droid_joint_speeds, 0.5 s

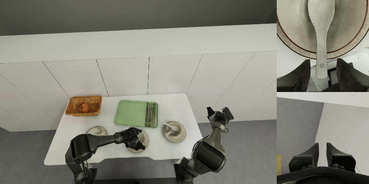R joints -41 79 -56 1 40 37, 262 -537 211, 38 -32 -87, 92 23 32, 14. L joints -64 105 -64 3 54 -45, 148 8 92, 1 1 -100, -38 -92 -1, 36. Camera -115 -40 987, 65 0 -76, -4 -100 -3

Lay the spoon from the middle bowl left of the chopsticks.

[0.00, 0.00, 0.00, 0.00, 0.00, 0.00, 0.87, 0.00, -0.01, 0.01, -0.01, -0.01, 0.00, 1.00]
